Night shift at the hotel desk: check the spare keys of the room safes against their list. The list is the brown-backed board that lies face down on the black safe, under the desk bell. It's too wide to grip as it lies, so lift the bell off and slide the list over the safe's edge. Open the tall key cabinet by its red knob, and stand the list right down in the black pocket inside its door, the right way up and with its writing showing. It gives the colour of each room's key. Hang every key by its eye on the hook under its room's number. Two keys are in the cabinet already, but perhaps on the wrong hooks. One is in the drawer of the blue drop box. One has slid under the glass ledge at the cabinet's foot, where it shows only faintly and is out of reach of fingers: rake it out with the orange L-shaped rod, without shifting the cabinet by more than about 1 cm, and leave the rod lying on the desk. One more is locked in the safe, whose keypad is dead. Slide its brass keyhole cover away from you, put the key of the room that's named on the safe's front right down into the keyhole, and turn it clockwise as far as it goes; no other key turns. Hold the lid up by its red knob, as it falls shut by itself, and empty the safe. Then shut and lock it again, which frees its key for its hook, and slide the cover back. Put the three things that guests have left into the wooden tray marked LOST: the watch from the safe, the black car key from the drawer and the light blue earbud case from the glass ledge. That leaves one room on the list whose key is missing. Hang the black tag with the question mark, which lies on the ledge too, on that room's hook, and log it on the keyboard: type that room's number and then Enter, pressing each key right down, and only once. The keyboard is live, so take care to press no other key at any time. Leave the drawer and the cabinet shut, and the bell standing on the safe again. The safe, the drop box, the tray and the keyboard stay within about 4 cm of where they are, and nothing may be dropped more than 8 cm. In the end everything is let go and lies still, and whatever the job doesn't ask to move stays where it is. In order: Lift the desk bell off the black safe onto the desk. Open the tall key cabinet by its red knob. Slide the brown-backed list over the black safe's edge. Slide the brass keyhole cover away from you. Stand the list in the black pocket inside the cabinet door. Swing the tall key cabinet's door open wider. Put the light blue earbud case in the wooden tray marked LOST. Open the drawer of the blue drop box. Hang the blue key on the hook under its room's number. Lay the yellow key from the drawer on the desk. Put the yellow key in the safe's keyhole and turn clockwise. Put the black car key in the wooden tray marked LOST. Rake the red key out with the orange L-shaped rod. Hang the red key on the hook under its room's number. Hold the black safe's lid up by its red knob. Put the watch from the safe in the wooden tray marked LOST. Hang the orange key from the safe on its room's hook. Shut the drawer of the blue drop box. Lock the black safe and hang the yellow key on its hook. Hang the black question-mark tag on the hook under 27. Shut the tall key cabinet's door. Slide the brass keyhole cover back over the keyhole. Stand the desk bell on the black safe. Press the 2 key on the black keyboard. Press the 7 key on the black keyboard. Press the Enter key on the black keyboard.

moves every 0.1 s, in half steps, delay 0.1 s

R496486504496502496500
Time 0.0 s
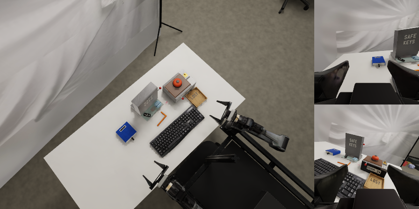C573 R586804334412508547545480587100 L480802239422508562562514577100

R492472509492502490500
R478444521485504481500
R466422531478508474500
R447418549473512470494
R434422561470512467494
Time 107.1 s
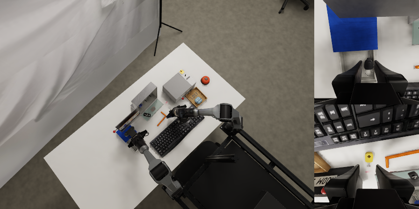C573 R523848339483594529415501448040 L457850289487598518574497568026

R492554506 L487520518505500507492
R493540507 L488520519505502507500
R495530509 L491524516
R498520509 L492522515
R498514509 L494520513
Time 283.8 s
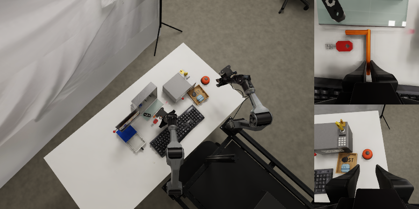C573 R602811389467585541579501561039 L508856325485598516566498575009

L524512509496504499491
L524512506494502497491
L522512506494502497491
L523514505494502497491
L521514503
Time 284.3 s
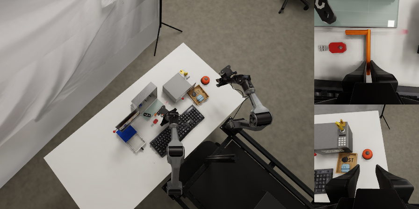C573 R602811389467585541579501561039 L510856329485598516567498574009

L520516499
L517514496
L515512495
L514512494
L515512492
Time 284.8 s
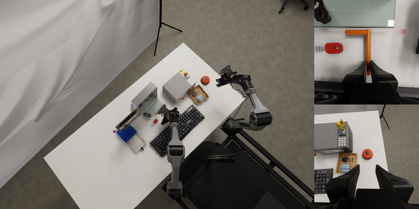C573 R602811389467585541579501561039 L511857330485598516567498574009

L515510492
L511510494
L507506495
L503504497
hold
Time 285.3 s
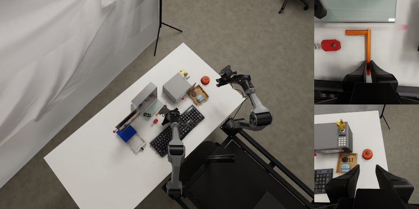C573 R602811389467585541579501561039 L513858329486598514567499574009

hold
L500500500500500500517
L500500500500500500517
L499500499500500500512
hold
hold
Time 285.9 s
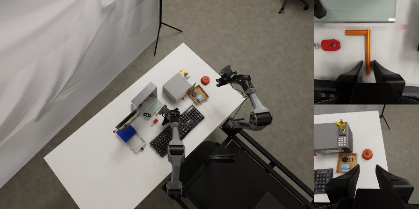C573 R602811389467585541579501561039 L513858329486598514568499574024

hold
L500480497
L501462496
L501428493500504500500
L503400494501508501500
L493416496503524503500
L483446495503538503500
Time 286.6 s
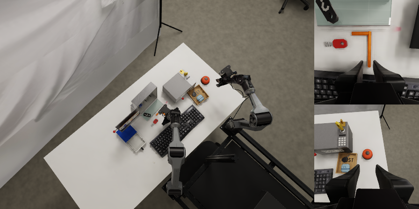C573 R602811389467585541579501561039 L513849327486598513569500573024

L473478494501548501506
L467496492499550501506
L464498495501552501506
L466496496503554503500
L466494499504554501505
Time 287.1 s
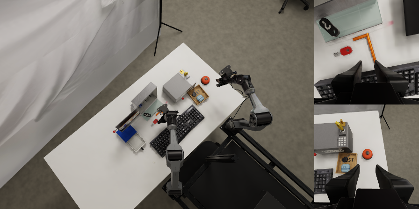C573 R602811389467585541579501561039 L508845325491599514588501547032

L466494499504552501500
L466496499504552501500
L466496499506552503500
L466496499506554503505
L466494499506554503505
